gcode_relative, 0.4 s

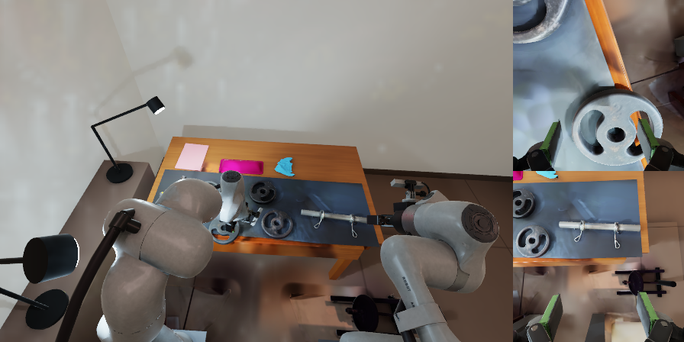R 353 -354 405, 51 2 -86, 2 -100 -2, 87. L 497 137 68, 1 -3 -100, -94 34 -2, 88. Camera -64 44 1097, 65 2 -76, 6 -100 3

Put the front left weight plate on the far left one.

T2 G91 G1 X-3.2 Y30.5 Z-11.0 A0.0 B-0.3 C-0.1 S87.5
